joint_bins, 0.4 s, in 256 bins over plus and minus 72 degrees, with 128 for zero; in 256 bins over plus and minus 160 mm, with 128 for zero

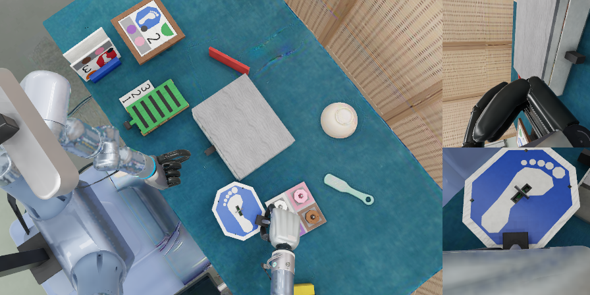R joints 49 -70 -10 -65 -113 47 45, 392 -246 87, -40 48 -78, 80 60 -3, 27, tips -21 90 117, -41 111 145, -39 76 93, -50 75 74, -64 75 60. L joints -138 -72 21 -118 -7 6 169, 320 23 181, 94 11 -34, -33 -6 -94, 21, tips 10 96 118, 34 111 147, 30 71 85, 43 79 70, 57 75 56. Camera 304 -154 1217, 10 14 -99, 82 -58 0

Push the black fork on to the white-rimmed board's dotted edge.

116 117 130 137 133 129 122 22 128 128 128 128 128 128 128 128 128 128 128 128 128 128 128 145 138 145 124 151 126 137 67 128 128 128 128 128 128 128 128 128 128 128 128 128 128 128
